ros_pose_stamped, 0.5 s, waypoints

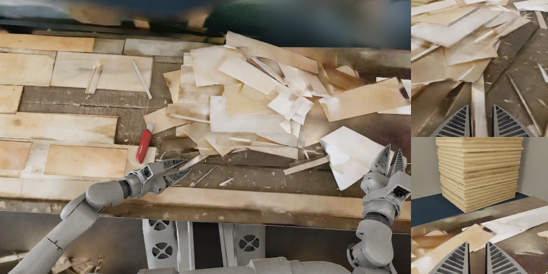R 297 -542 241, 77 -53 -34, -57 -82 0, 20. L 346 58 18, 36 -74 -58, -90 -44 0, 27. Camera 86 14 1151, 30 -3 -95, -7 -100 1
right_pose: {position: {x: 0.2973, y: -0.5421, z: 0.2410}, orientation: {x: 0.782, y: -0.242, z: 0.547, w: 0.172}}
right_gripper: {position: 0.0199}
left_pose: {position: {x: 0.3464, y: 0.0580, z: 0.0185}, orientation: {x: 0.753, y: -0.470, z: 0.390, w: 0.246}}
left_gripper: {position: 0.0268}

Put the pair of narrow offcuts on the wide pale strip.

right_pose: {position: {x: 0.2972, y: -0.5423, z: 0.2410}, orientation: {x: 0.783, y: -0.242, z: 0.547, w: 0.172}}
right_gripper: {position: 0.0203}
left_pose: {position: {x: 0.3471, y: 0.0592, z: 0.0155}, orientation: {x: 0.754, y: -0.470, z: 0.389, w: 0.245}}
left_gripper: {position: 0.0158}
